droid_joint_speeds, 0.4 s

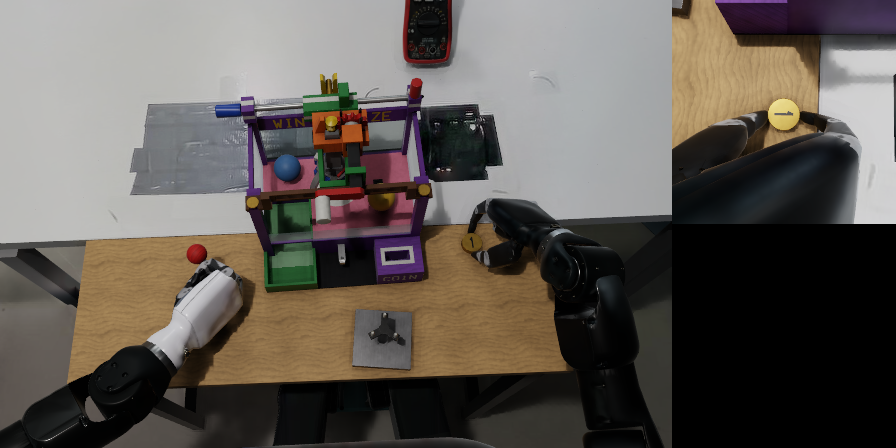R joints -33 -22 2 8 -48 10 53, 488 -196 7, -3 50 -87, 100 5 -1, 29, tips -6 86 169, -6 139 177, -16 97 119, -34 98 119, -51 98 109. L joints -35 51 -62 -13 114 3 -12, 456 193 17, 85 24 -47, 27 -96 1, 19, tips -14 96 169, -14 142 176, 1 103 122, 22 107 121, 38 110 118. Camera 149 -7 872, 40 1 -92, -3 -100 -3

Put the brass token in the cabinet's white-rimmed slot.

[0.00, 0.00, 0.00, 0.00, 0.00, 0.00, 0.00, 1.00, 0.000, 0.000, 0.000, 0.000, 0.000, 0.000, 0.000, 0.000, 0.000, 0.000, 0.000, 0.000, 0.000, 0.000, 0.000, -0.01, 0.00, 0.00, 0.00, 0.00, 0.00, 0.00, 1.00, 0.000, 0.000, 0.000, 0.000, 0.000, 0.000, 0.000, 0.000, 0.000, 0.000, 0.000, 0.000, 0.000, 0.000, 0.000]
